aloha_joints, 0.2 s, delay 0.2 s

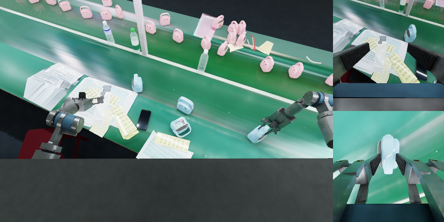R joints 130 -51 -116 -42 47 79 -141, 416 -589 113, 0 0 -100, 81 58 0, 40. L joints -80 -89 104 -107 15 52 -19, 563 409 263, 72 2 -69, 2 -100 -1, 93. Torso joints 236. Base. Camera 55 0 1015, 48 0 -88, 0 -100 0
[-1.395, -1.553, 1.807, -1.865, 0.266, 0.912, -0.325, 1.00, 2.269, -0.883, -2.017, -0.728, 0.823, 1.373, -2.456, 0.43, 0.236, 0.000, 0.000, 0.000]

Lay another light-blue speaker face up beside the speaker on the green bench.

[-1.395, -1.553, 1.807, -1.864, 0.266, 0.912, -0.325, 1.00, 2.269, -0.883, -2.017, -0.728, 0.823, 1.374, -2.455, 0.00, 0.236, 0.000, 0.000, 0.000]
